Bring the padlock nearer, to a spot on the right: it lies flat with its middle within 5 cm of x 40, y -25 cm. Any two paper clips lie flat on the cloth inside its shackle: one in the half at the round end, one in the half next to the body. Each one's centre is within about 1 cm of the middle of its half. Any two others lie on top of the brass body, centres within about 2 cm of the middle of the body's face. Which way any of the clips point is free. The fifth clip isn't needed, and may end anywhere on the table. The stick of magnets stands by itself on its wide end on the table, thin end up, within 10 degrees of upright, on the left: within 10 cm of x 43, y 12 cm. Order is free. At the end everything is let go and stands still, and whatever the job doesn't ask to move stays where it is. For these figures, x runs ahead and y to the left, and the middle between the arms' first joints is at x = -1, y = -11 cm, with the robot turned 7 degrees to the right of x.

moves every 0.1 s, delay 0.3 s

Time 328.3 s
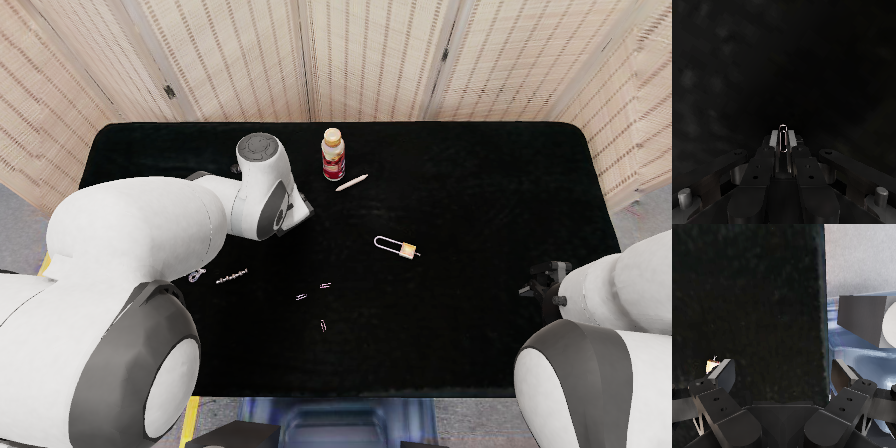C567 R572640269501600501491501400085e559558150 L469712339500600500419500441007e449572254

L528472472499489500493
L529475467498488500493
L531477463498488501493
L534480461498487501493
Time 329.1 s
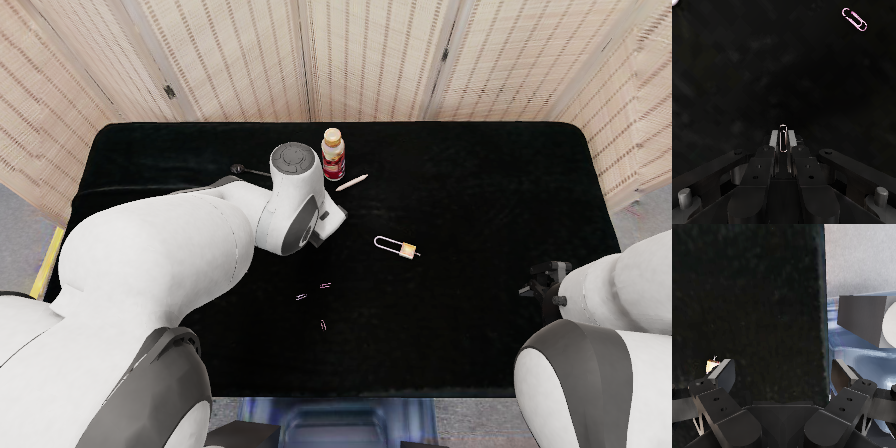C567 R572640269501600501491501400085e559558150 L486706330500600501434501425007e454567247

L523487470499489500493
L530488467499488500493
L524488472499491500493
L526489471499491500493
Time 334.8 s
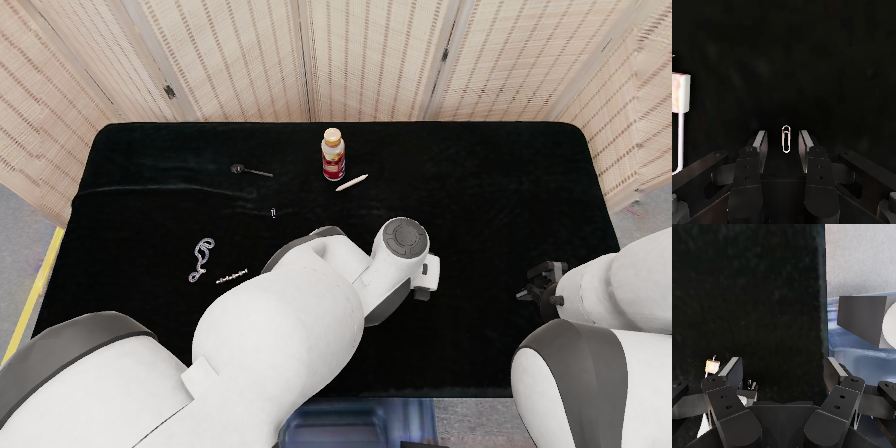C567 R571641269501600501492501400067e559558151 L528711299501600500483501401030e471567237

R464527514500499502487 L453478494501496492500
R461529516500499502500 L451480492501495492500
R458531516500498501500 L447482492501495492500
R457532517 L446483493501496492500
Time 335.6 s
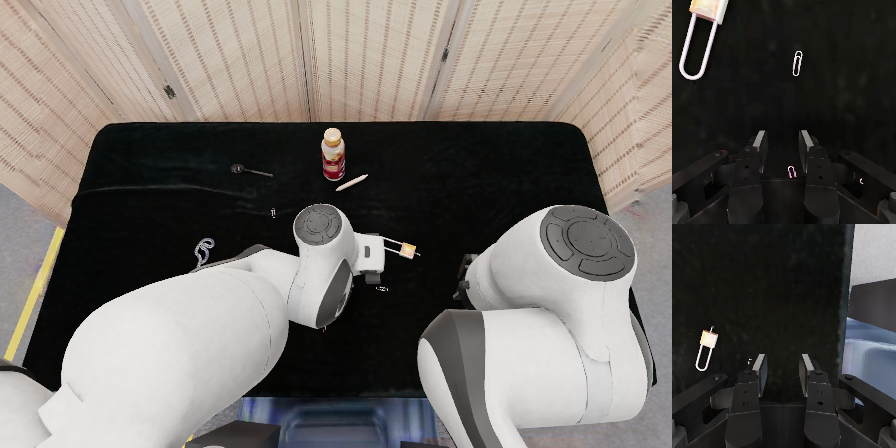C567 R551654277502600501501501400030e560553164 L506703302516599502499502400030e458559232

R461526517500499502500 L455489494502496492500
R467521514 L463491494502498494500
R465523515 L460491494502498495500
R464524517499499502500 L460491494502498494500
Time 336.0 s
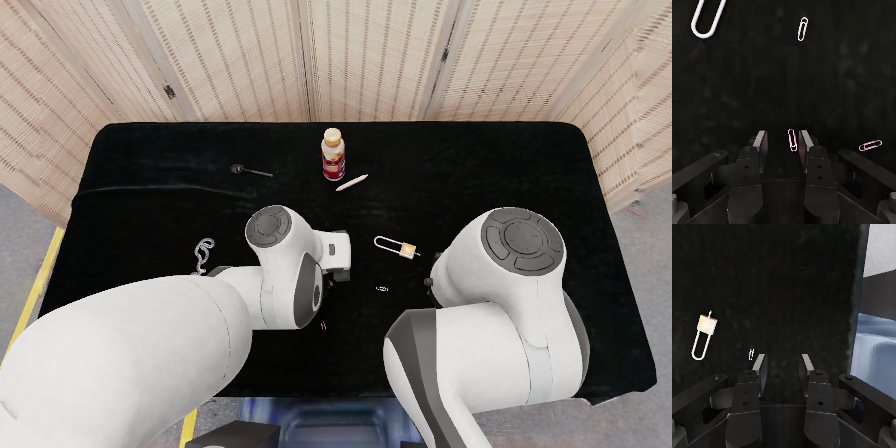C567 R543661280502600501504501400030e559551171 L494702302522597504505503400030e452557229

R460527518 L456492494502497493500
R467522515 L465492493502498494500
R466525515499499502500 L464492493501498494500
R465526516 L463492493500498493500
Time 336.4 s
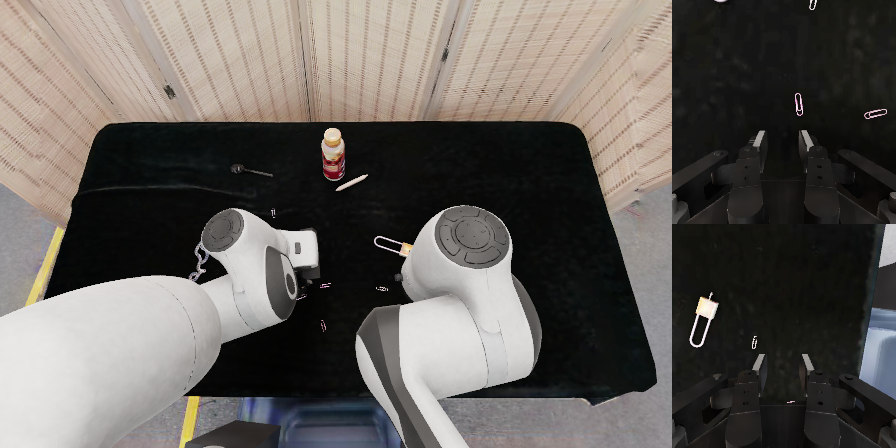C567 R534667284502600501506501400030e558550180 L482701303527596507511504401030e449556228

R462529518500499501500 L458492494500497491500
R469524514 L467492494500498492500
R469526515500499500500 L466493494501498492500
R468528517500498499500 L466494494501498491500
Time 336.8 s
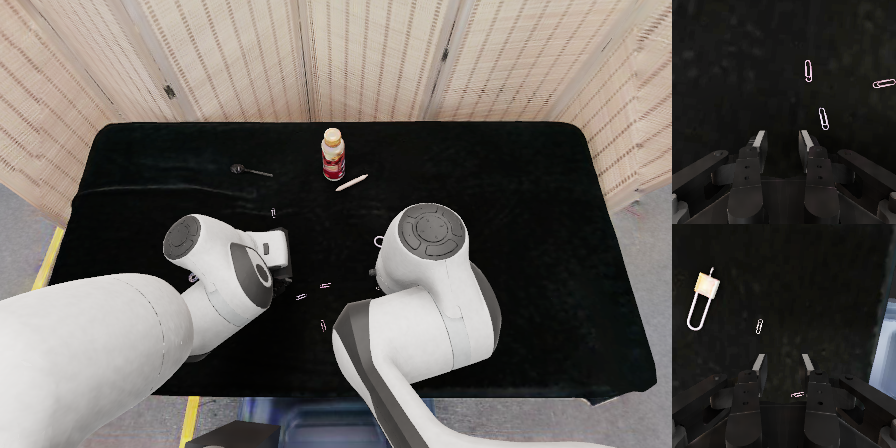C567 R525673287500600500508500400030e556550190 L470701304531595509516505401030e445555227

R465531519 L461495494501497490500
R471525516 L470495494501498492500
R469528516500498500500 L470496495502498492500
R468530517 L472497496502498491500
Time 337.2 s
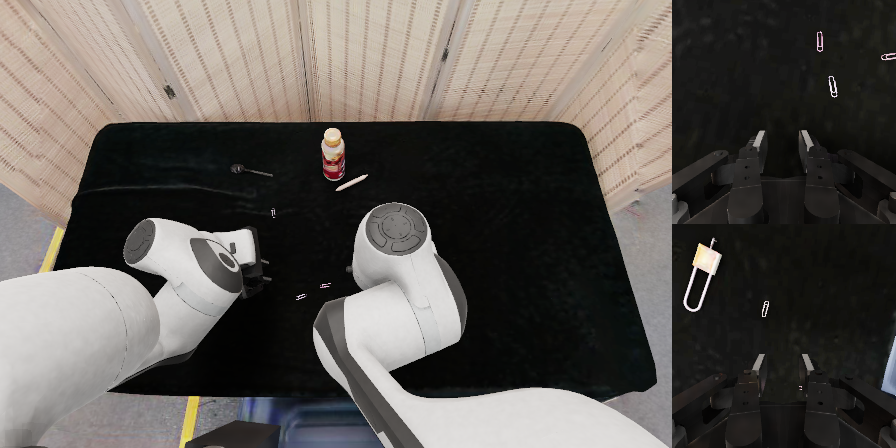C567 R517680290500600500510500401030e555551200 L458702304536593511522504402030e442555227

R465534518501498500500 L470499497502497490500
R463539518500497500500 L469502498502496489500
R464540517 L472504500502495489500
R467538516500498500500 L478506502502496489500
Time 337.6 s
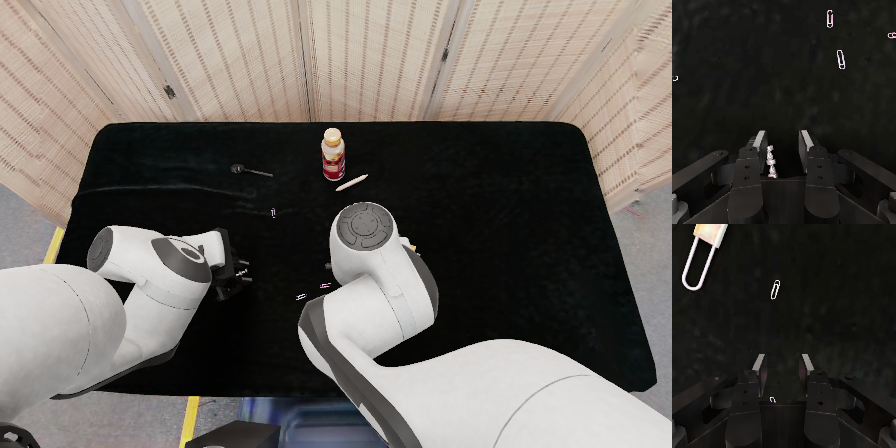C567 R509687293500600500513500401030e553554211 L447702304540591514527503404030e438555228

R476528514 L488504503502498491500
R482524512501499500500 L496504504502498492500
R487521511501498500500 L500504504502498492500
R490519510 L503503504502498492500
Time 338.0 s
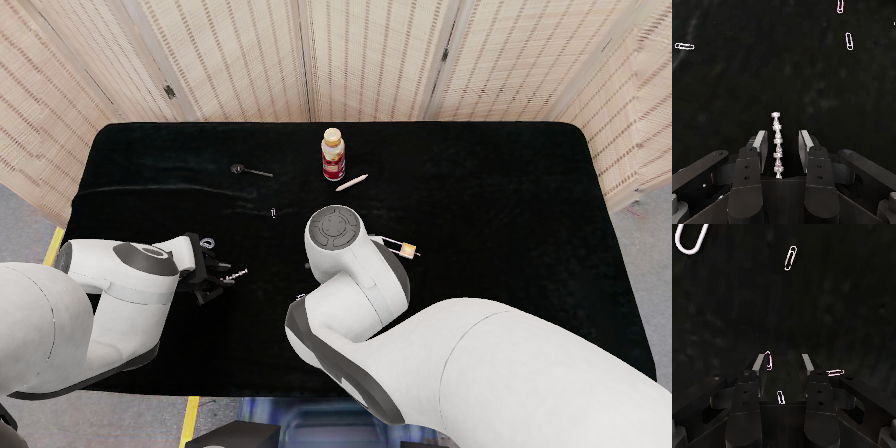C567 R500697296500600499516499401030e550559222 L437703303545587518534502406030e434555229

R491518509 L502503503502499492500
R492516508 L501502503502500493500
R493515507501499499500 L501501503503501494500
R494514506 L502500503503501495500
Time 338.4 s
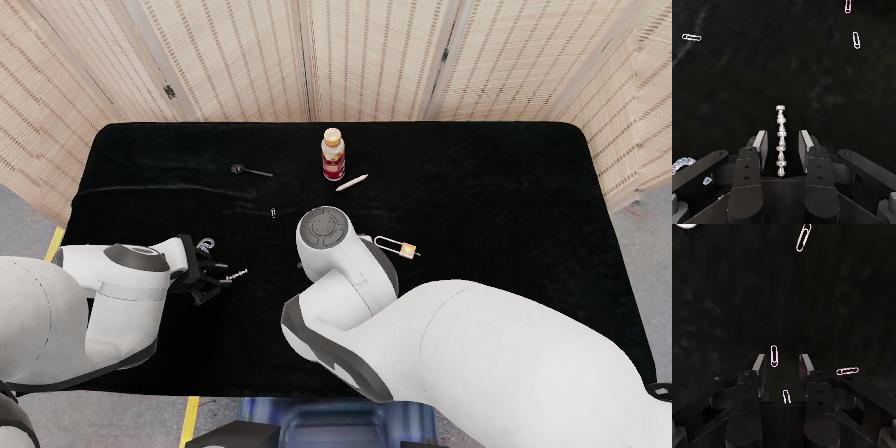C567 R496702298499600499518499402030e548562228 L436705303549585520538500407030e433557232

R495514506501498500500 L504500502503501496500
R496512505 L504499502502501496500
R497511505 L505498502502502497500
R498510505 L504497502502502497500
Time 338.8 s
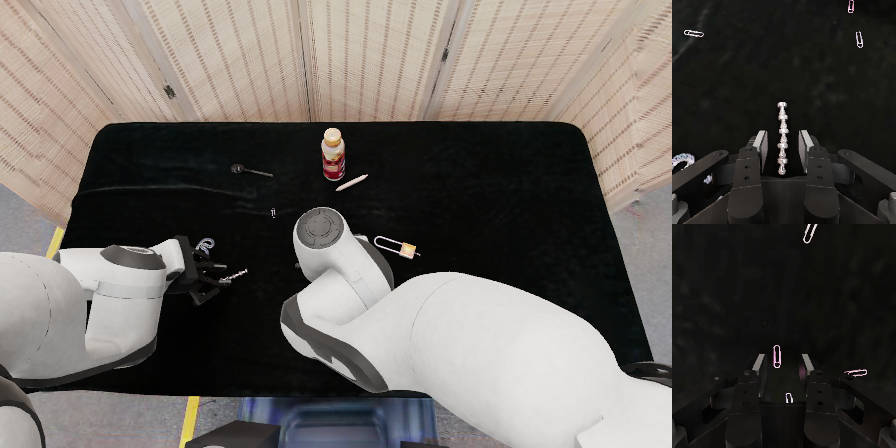C567 R495705299500600499520499402030e547564231 L435707303550584520539499408030e432558233

R498508505 L504497502503502497500
R498506505 L505497502502502497500
R498505504 L505497502502502497500
R498504504 L505497502502502497500
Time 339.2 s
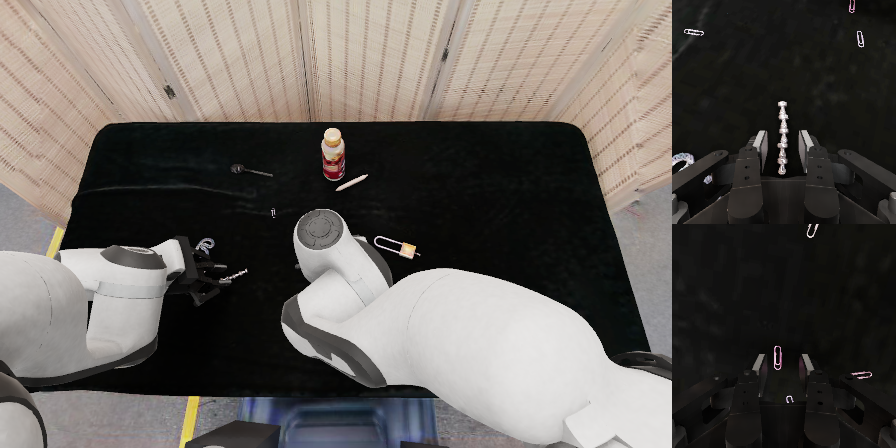C567 R494707299499600498520498402030e547565232 L435707303550584520539499408030e432558234

R498504503 L505497502502502497500
R498503503 L505497502502502497500
R498503502 L504498501502501497500
R498503502 L502498501502501497500
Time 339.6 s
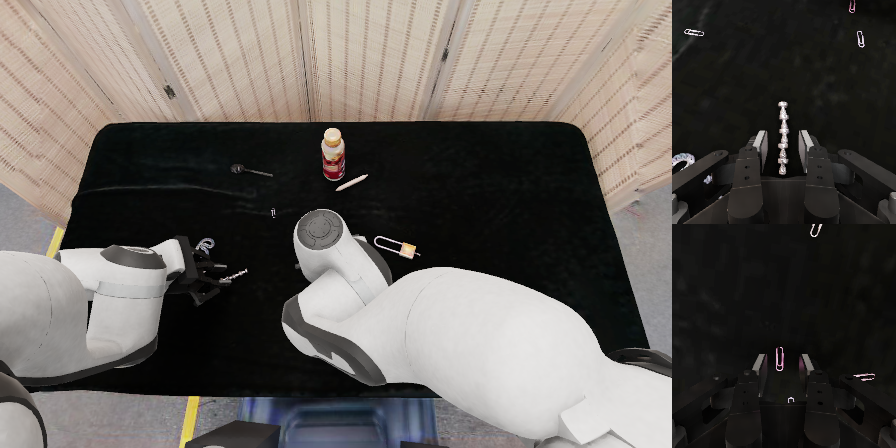C567 R494708299499600499521499402030e547566233 L435707304551584521539499408030e432558234

R499502501
R499502501
R500502501
R500501501
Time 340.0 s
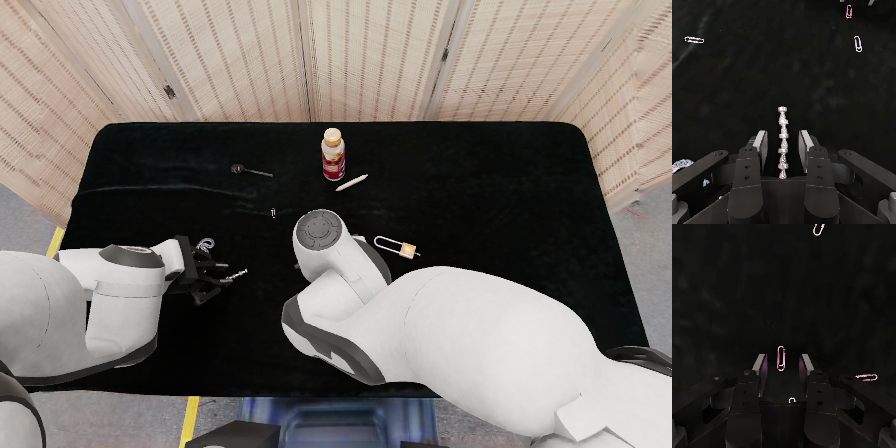C567 R494708300499600499521499402030e546566233 L436706304552582521538500407030e432558234

R499501501
hold
hold
hold
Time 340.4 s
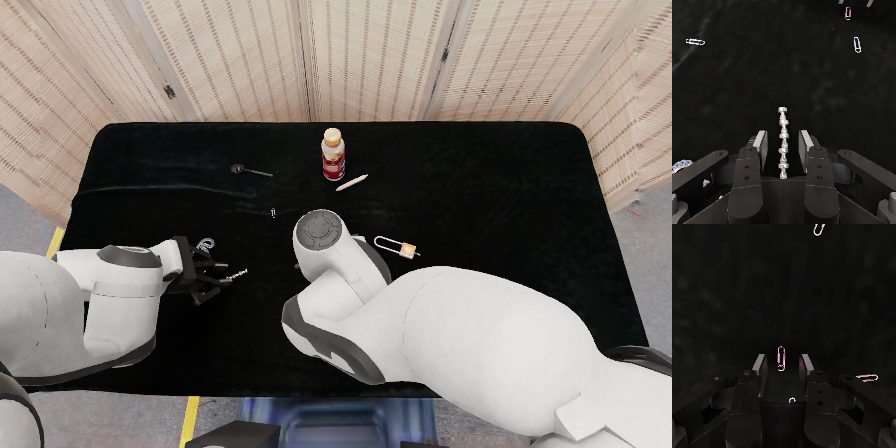C567 R494708300499600499521499402030e546566233 L436706304553582521537500407030e431558234

hold
hold
hold
hold
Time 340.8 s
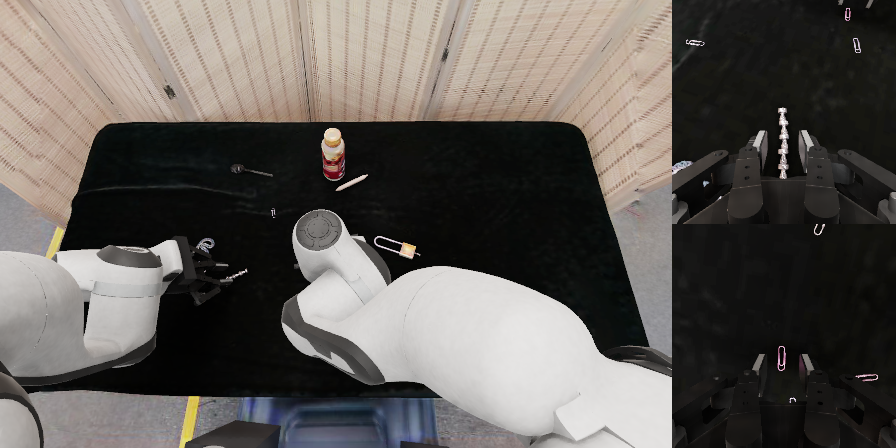C567 R494708300499600499521499402030e546566233 L436706304554582522537500407030e431558234

hold
hold
hold
R500502501 L500503500
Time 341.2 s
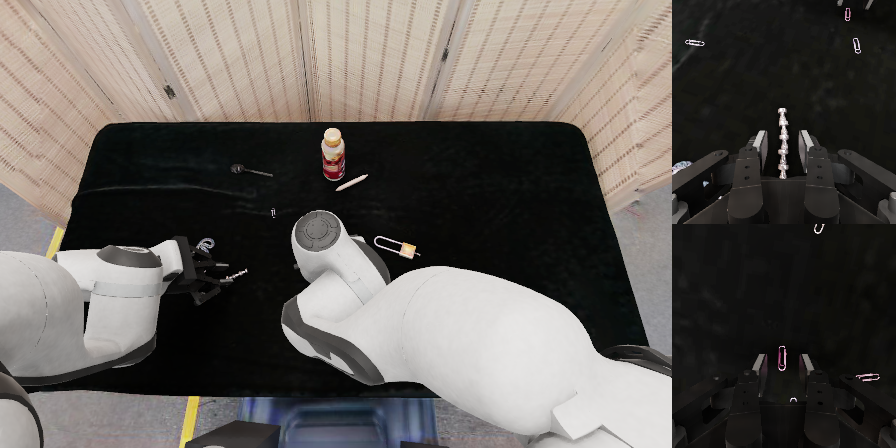C567 R494709300500600500521500402030e546566234 L436706304554582522537500407030e431558234

R500505501 L500506500500499501500
R500507501 L500509500
R499509500 L500511500
R499509500 L498512500500499501500
R499508500 L497512500
R499507501 L497511500
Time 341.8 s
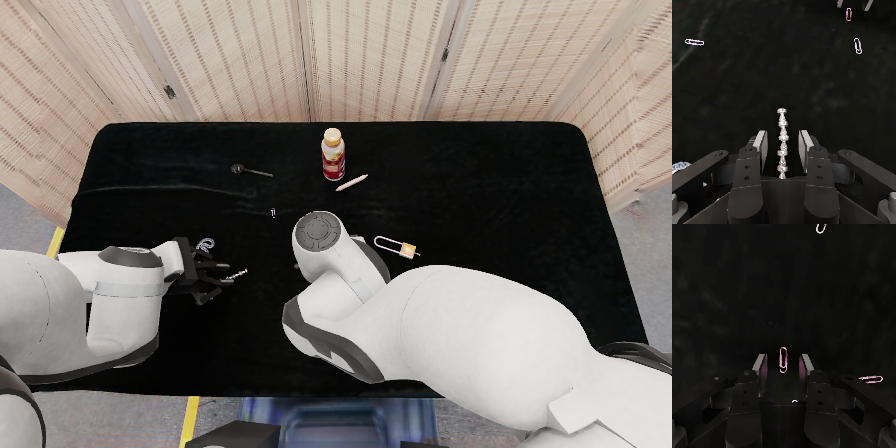C567 R494710300500600500521500402030e546567234 L436707304554581522538500408030e431558235

R500506501 L497510501
R500504501 L497507501
R500502500 L497505501
L497503501
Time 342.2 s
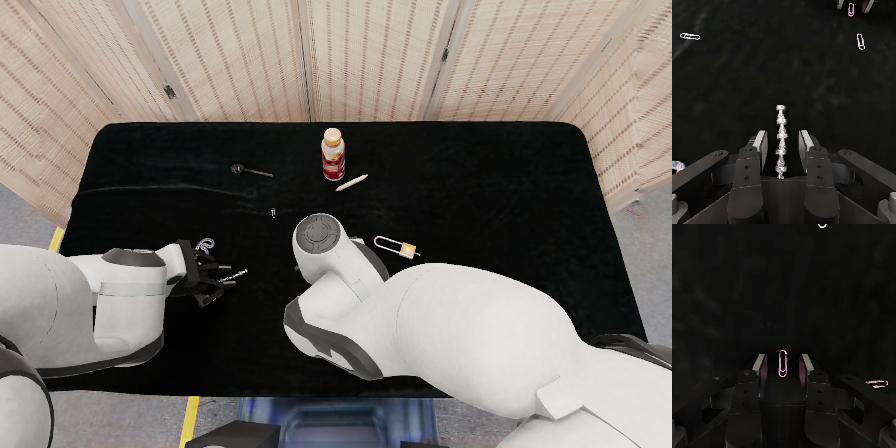C567 R494712300500600500521500402030e545568236 L437710304554581522539500408030e431560237

L497502501
L497501500
L497502500
L497502500
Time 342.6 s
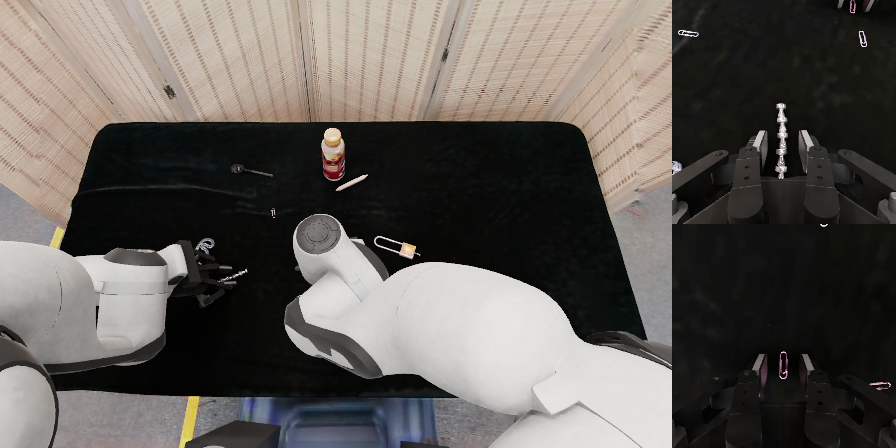C567 R494713300500600500521500402030e545569236 L437711304555581522539500408030e430560239

L497502500
L497502500
L497502500
L497502500
L497501500
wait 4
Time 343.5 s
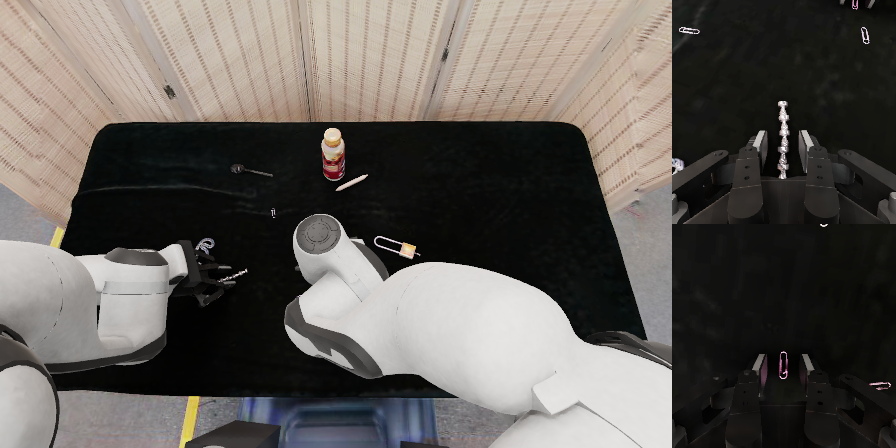C567 R494713300500600500521500402030e545569236 L436711304553582523539500408030e430560239

R500501500500500500470 L500500499499499501470
R500501500500500500470 L500500499499499501470
R500501501501500500473 L500500500499499501473
R501502501501500500482 L500499500499500500481
R501502502501500500492 L500499500499500500489
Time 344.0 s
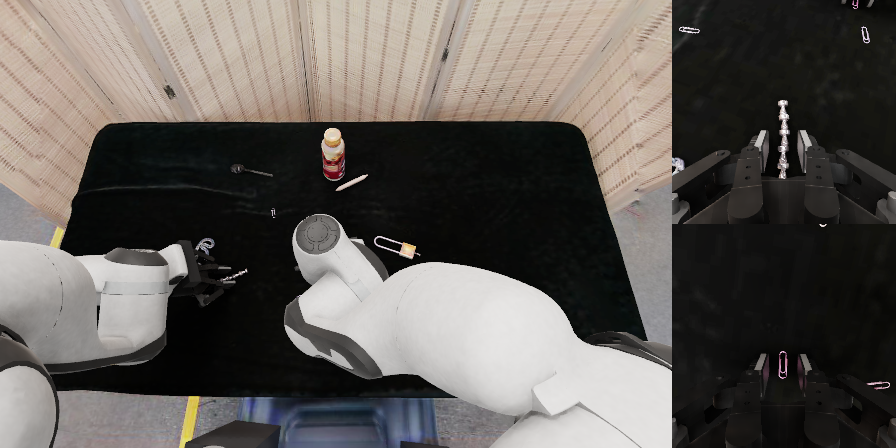C567 R494713300500600499521500402022e545569236 L436711304553582523539500408023e430560239

R502502501500500500493 L500499499499500500489
R502502501500500500493 L500499499499500500489
R502502501500500500493
R502502501
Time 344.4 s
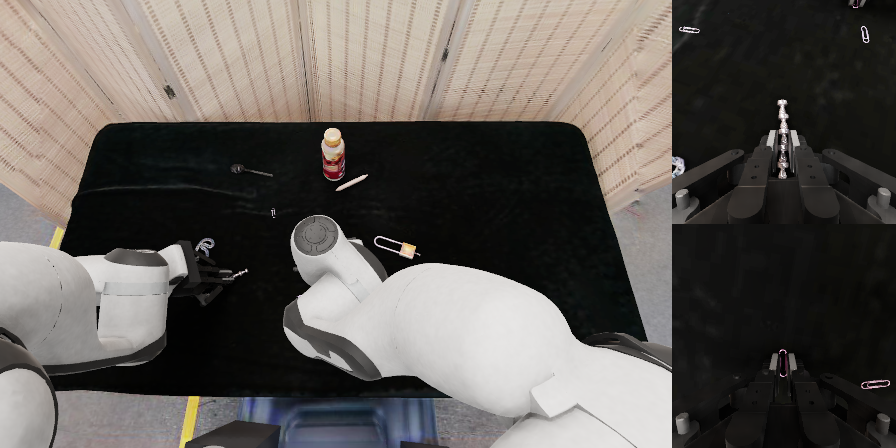C567 R493713300500600500521500402007e545568236 L436711304553582523539500408011e431560238

R502502501
R502502501
R502502501
R502494501500502500493 L501490499
R503486501500504500493 L501481499
R511476501500508500493 L501475499496497502490
R519467500500511500493 L501471499492494504490
R533466496499513500493 L501473497488491507490
R546470492498514500493 L503478494486490509490
R547477487498512500493 L505483492487491508490
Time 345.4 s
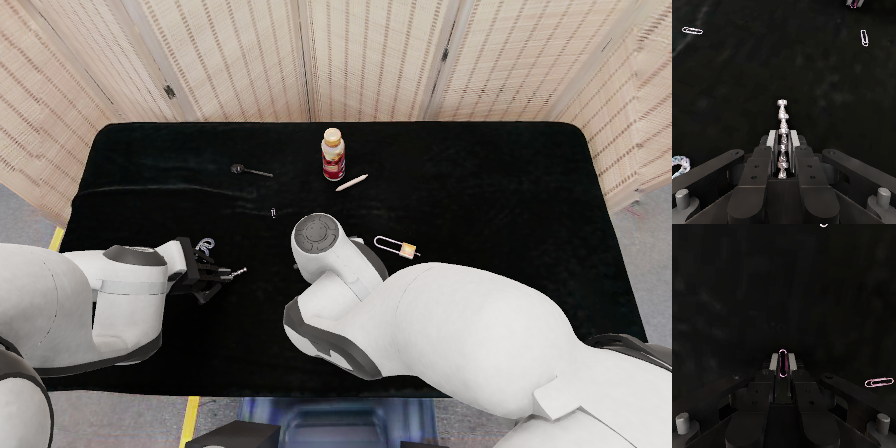C567 R494711302500600501517501401007e545568235 L435709305552583521540498408011e431559236

R550487484497512500493 L506486491486491509490
R550495483497512500493 L504488490484489510490
R538497484497509500493 L502490491487491508490
R532502486498510501493 L502489492486490509490
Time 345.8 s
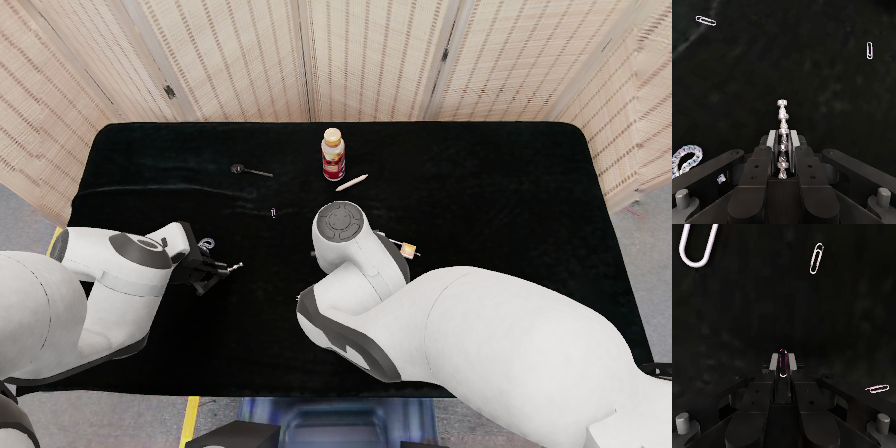C567 R504705304500600502505502400007e549564231 L435703306544589513548489413011e433556231

R527506487499512502493 L501488493485489509490
R520508488500514502493 L501487494482487511490
R515510488500515502493 L503486495480486510490
R507508490499511502493 L504486496479486510490
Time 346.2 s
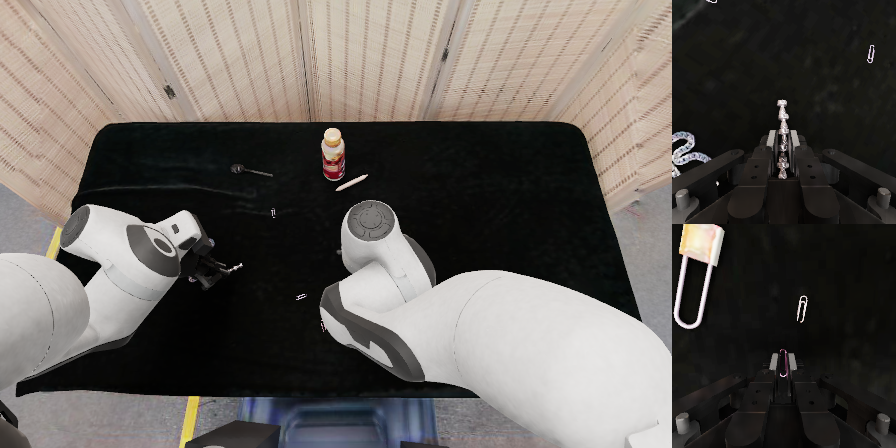C567 R516706303502600501495501400007e552562229 L435701305534594503557482420011e435555229

R502507491499507502493 L503486496478486510490
R499506492499504502493 L502488496478486511490
R498505493499502502493 L502491497477486512490
R499505493 L502496499477486512490
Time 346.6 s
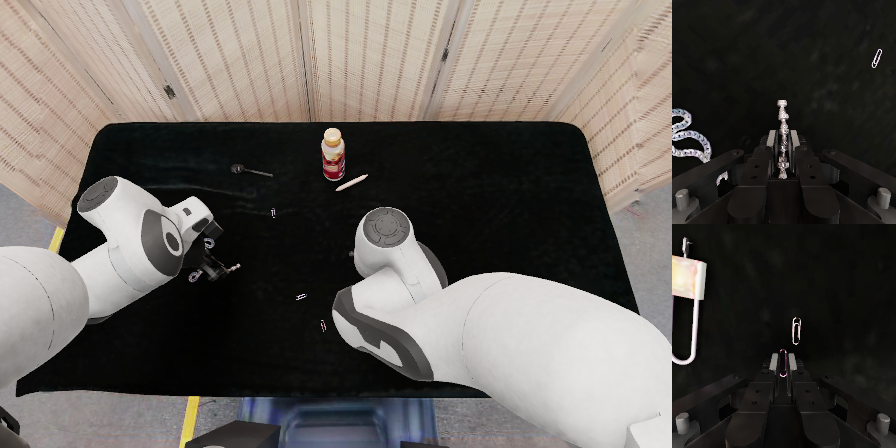C567 R521709302501600501483501401007e553563230 L436698304524596490569475432011e436555228

R499504493 L502499500476486512490
R499504494 L501503501476486513490
R499503494 L500506501476486513490
R499502494 L499507501476486513490
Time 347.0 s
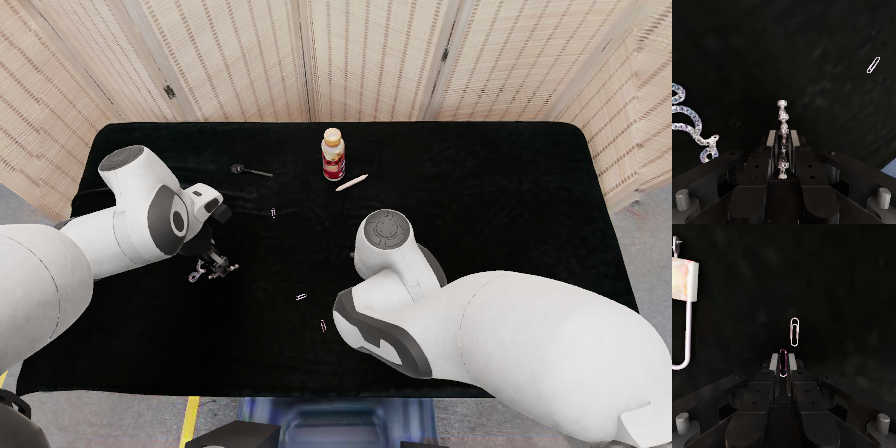C567 R520711302501600501482501402007e553563231 L437694304517595473581471448011e437556231

R499502494 L498507500476487513490
R499501495 L497506500476487514490
R499500495 L497505500476487514490
R499499495 L497504501476487514490
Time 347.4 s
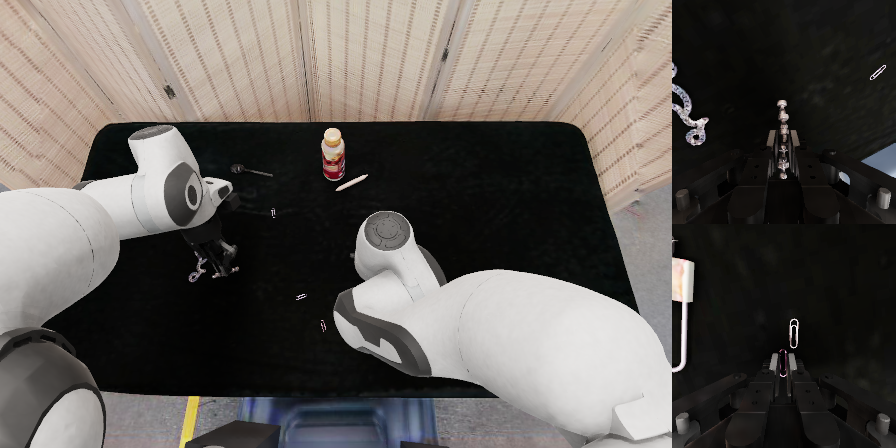C567 R520712302501600500482501402007e553564232 L438695304512589455590471467011e439561241

R499499495 L497503501476487514490
R499499495 L497502501475488514490
R499499495 L497501501475488513490
R499499495 L498501502476488513490
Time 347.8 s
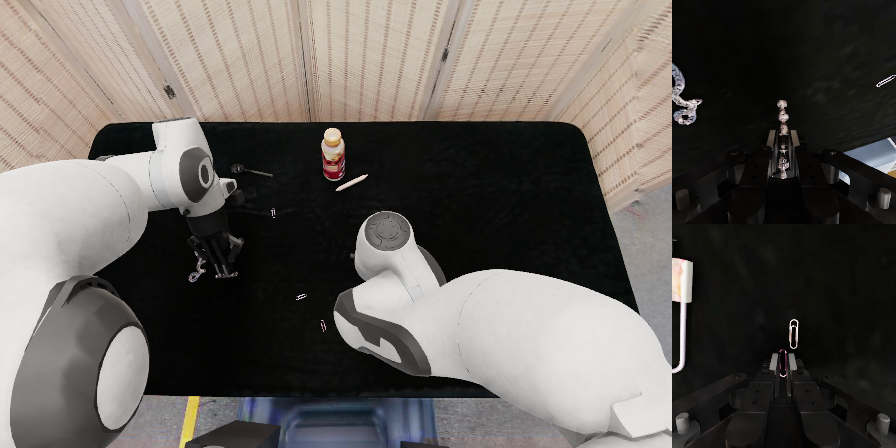C567 R521712302501600500482500402007e553564232 L438697303510578439596477486011e440569251

R499499495 L499500503476487513490
R499499495 L501500503481489510490
R500499496 L502501504485492507490
R500498497 L504501504491494504490
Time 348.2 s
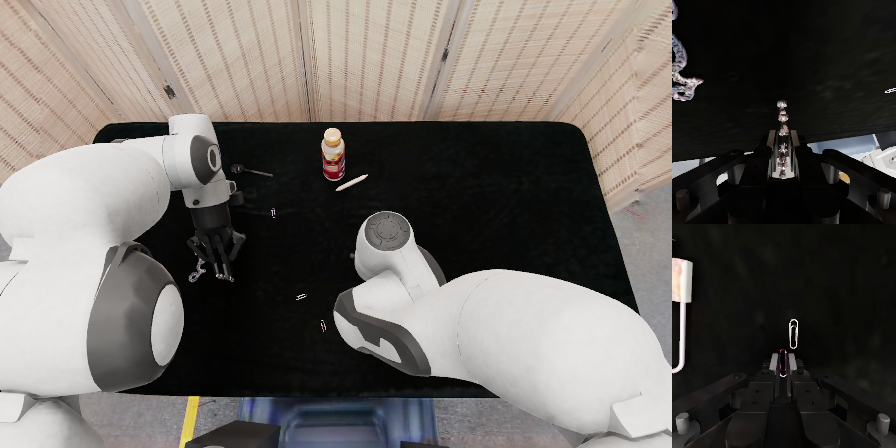C567 R520712302500600500482500402007e553564232 L437698302510564424599488502011e441579261

R501498498 L504499503494496502490
R501497499 L504496502496497500490
R501497499 L504493500496498500490
R501497499 L504492500497498499490
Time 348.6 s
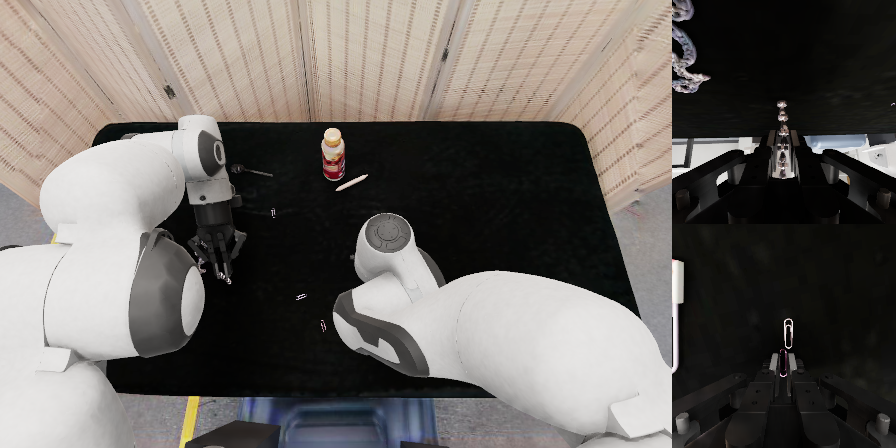C567 R520713301500600500480500402007e552564232 L437700303510555417599496510011e441587267

R501497499 L504492499497498499490
R501497499 L504492499497498499490
R501497499 L504493498497498499490
R501497499 L504493498497498499490
